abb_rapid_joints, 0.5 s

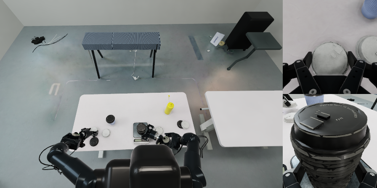R joints 53 -12 -29 70 71 32 11, 349 -12 65, 46 78 -44, 86 -50 0, 84. L joints -50 50 22 -60 -96 -3 17, 357 437 40, 46 -20 -86, -34 -94 3, 76. Camera 56 4 1252, 49 -1 -87, -2 -100 1
T_ROB_R: MoveAbsJ [53.0,-12.4,-29.3,69.6,71.4,31.5,11.2], vmax, fine, tool0;
T_ROB_R: g_MoveTo 83.5;
T_ROB_L: MoveAbsJ [-49.5,49.7,22.4,-59.6,-96.0,-3.3,16.6], vmax, fine, tool0;
T_ROB_L: g_MoveTo 75.6;

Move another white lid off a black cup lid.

T_ROB_R: g_MoveTo 78.1;
T_ROB_L: MoveAbsJ [-45.9,44.6,21.2,-52.8,-96.8,-8.0,16.9], vmax, fine, tool0;
T_ROB_L: g_MoveTo 69.2;
